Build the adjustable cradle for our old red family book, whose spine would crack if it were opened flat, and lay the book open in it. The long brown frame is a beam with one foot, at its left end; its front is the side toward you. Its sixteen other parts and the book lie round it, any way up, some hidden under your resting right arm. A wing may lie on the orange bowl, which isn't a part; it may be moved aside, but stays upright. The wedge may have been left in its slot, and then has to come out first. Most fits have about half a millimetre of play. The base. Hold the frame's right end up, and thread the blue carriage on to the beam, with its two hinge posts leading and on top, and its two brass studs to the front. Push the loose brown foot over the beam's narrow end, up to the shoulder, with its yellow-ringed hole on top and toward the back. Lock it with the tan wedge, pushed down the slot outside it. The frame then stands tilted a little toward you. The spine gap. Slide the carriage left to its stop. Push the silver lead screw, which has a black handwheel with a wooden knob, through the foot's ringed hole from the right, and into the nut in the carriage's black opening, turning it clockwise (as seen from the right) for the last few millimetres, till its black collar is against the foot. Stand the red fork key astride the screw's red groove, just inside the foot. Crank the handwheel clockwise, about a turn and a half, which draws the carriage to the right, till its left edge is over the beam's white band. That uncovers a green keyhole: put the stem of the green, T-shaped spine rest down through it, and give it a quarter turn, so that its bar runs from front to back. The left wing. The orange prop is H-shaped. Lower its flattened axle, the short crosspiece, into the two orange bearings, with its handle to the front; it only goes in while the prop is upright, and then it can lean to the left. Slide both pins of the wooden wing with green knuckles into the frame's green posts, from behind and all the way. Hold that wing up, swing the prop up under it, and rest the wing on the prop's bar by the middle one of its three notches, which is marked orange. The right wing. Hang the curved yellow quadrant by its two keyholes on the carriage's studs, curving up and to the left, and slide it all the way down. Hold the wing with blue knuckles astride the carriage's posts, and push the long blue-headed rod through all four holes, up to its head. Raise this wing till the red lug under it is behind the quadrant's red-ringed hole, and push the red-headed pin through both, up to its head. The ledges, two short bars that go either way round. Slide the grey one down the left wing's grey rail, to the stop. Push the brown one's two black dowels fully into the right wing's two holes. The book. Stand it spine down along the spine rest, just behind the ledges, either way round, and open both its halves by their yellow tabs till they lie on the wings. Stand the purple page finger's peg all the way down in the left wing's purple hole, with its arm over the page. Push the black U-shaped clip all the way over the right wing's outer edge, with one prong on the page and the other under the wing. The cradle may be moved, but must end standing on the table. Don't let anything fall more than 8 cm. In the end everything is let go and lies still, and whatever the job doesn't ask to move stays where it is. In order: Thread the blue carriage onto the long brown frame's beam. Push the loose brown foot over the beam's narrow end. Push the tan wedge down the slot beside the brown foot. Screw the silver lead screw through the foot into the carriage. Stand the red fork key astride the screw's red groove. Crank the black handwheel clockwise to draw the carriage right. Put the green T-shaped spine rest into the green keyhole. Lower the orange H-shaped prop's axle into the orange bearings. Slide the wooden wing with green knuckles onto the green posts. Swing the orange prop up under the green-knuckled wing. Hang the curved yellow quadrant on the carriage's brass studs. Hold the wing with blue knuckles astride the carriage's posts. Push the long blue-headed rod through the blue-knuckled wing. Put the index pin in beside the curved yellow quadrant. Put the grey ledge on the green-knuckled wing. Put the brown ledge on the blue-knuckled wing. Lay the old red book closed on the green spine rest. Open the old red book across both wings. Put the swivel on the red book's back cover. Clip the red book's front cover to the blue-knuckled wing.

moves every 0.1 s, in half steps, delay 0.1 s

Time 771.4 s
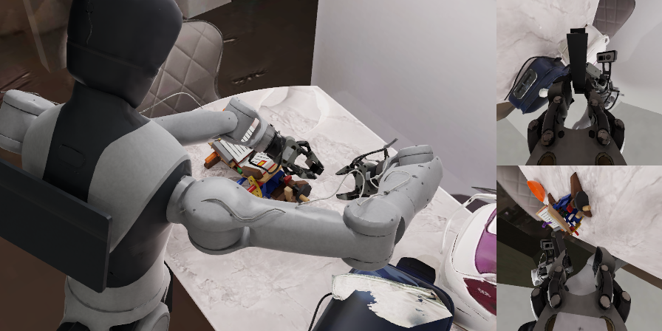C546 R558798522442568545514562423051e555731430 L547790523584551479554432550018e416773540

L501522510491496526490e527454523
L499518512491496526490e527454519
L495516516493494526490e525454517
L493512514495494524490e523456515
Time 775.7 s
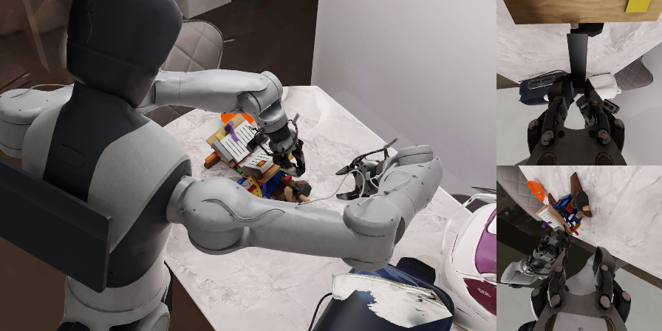C546 R558798522442568545514562423051e555731430 L535805536543587475570486570018e429742551

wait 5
L498502504
L498502506500500498490
L494504506
L492506506
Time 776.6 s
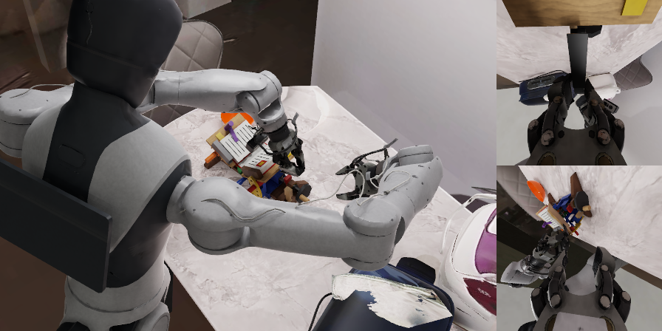C546 R558798522442568545514562423051e555731430 L534805537543587476569485570018e428742551

L492510506
L492510508
L494508504
L494506504e498490506
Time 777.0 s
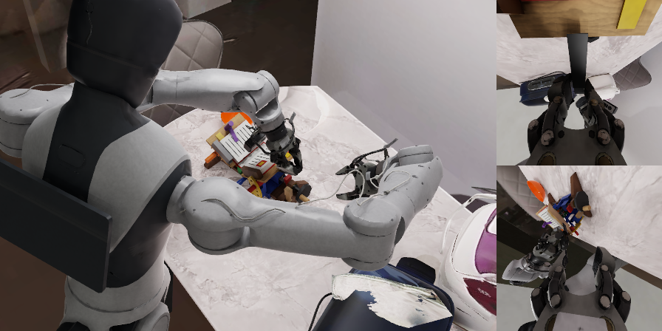C546 R558798522442568545514562423051e555731430 L533806539543587476569485571018e427742553

L494508504e496488506
L495506510
L498502504
hold
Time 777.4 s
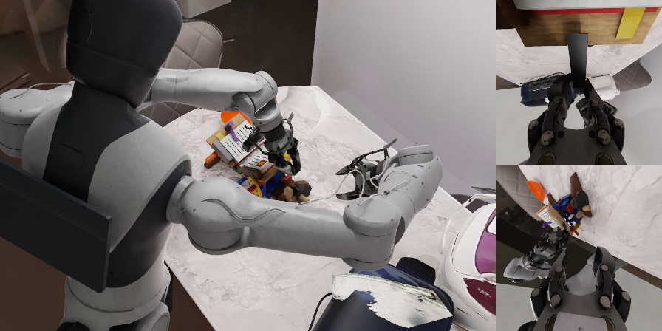C546 R558798522442568545514562423051e555731430 L532807540543587476569485570018e426741554

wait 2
L496502504
L490506509
L487508513
L487510511
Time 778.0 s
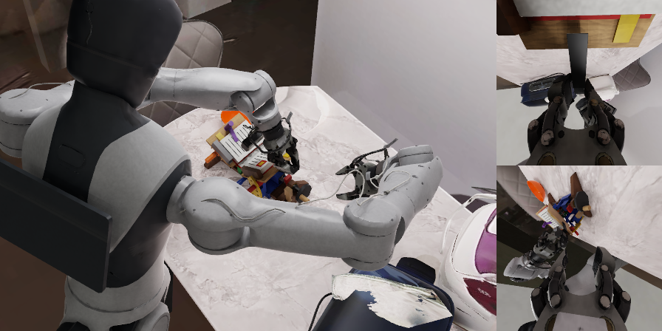C546 R558798522442568545514562423051e555731430 L531808541544587476569485571018e425741554

L490508507
L494506504
L494506504
L494508504
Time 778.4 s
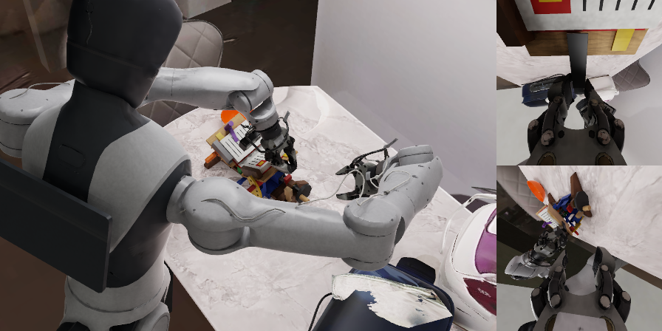C546 R558798522442568545514562423051e555731430 L530808543544587476569485570018e424741555

L492508504e498488504
L494508504e498486504
L495506510
L495504510
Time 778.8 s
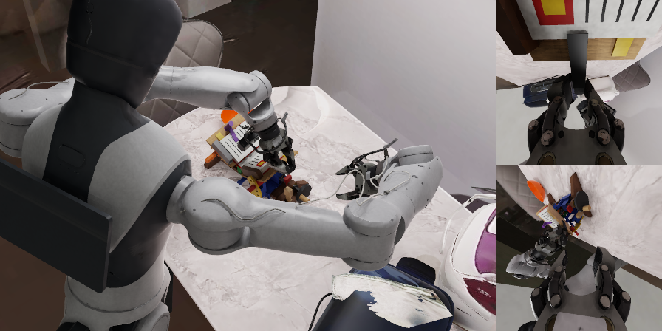C546 R558798522442568545514562423051e555731430 L529810543543587475570485570018e423740556

L495504510
L496504506
hold
hold
